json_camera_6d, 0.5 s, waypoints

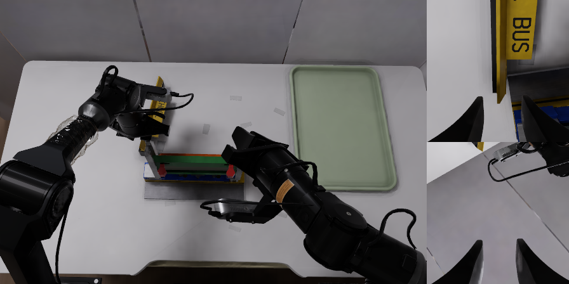R 51 -7 603, -44 -53 73, -78 -17 -60, 26. L -182 -12 901, -1 38 93, 99 16 -5, 30. Camera 929, 1 -37 -93
{"right": {"position": [0.051, -0.007, 0.603], "rotation": [-0.437, 0.832, 0.341, -0.784, -0.167, -0.598], "gripper": 0.026}, "left": {"position": [-0.182, -0.012, 0.901], "rotation": [0.171, -0.911, 0.375, 0.985, 0.163, -0.055], "gripper": 0.030}}

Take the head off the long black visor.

{"right": {"position": [0.051, -0.007, 0.603], "rotation": [-0.437, 0.832, 0.341, -0.784, -0.167, -0.598], "gripper": 0.026}, "left": {"position": [-0.184, 0.007, 0.960], "rotation": [0.173, -0.915, 0.364, 0.985, 0.163, -0.058], "gripper": 0.031}}
